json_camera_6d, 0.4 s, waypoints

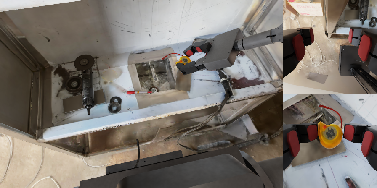R 216 -176 937, -56 5 83, 47 -80 36, 41. L -477 126 491, -2 11 99, 98 -20 4, 106. Camera 840, 0 -43 -90
{"right": {"position": [0.216, -0.176, 0.937], "rotation": [-0.681, -0.593, -0.429, 0.471, -0.804, 0.363], "gripper": 0.041}, "left": {"position": [-0.477, 0.126, 0.491], "rotation": [-0.200, -0.974, 0.101, 0.979, -0.197, 0.043], "gripper": 0.106}}

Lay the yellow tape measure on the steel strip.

{"right": {"position": [0.256, -0.169, 0.966], "rotation": [-0.671, -0.609, -0.424, 0.486, -0.792, 0.369], "gripper": 0.031}, "left": {"position": [-0.477, 0.126, 0.491], "rotation": [-0.201, -0.974, 0.101, 0.979, -0.198, 0.042], "gripper": 0.106}}
